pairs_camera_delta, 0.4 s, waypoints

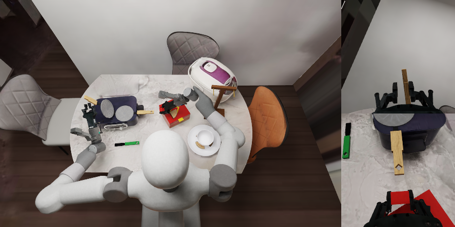R -61 -23 1225, -72 35 60, -3 -88 47, 30. L -489 -44 1062, -25 -97 1, 90 -24 -36, 21. Camera 1202, -1 -47 -88

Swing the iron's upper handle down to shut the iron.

R: position x=-1 y=+1 z=-1 rotation rx=+0.3 ry=+0.0 rz=-0.1 grip=-12 | L: position x=-2 y=-19 z=-3 rotation rx=-0.3 ry=-0.7 rz=+0.1 grip=+1
